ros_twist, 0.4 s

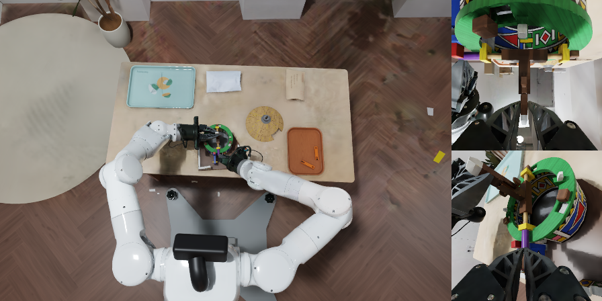R 424 -15 98, 44 65 -61, 7 -71 -70, 0. L 515 4 158, 11 -96 -26, 99 12 0, 8. Camera 112 -71 1398, 26 2 -97, 5 -100 -1

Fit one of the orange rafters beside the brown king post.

right_twist: {linear: {x: -0.033, y: -0.077, z: 0.009}, angular: {x: -0.13, y: -0.02, z: 0.17}}
right_gripper: {position: 0.002}
left_twist: {linear: {x: 0.000, y: 0.000, z: 0.000}, angular: {x: 0.00, y: 0.00, z: 0.00}}
left_gripper: {position: 0.000}
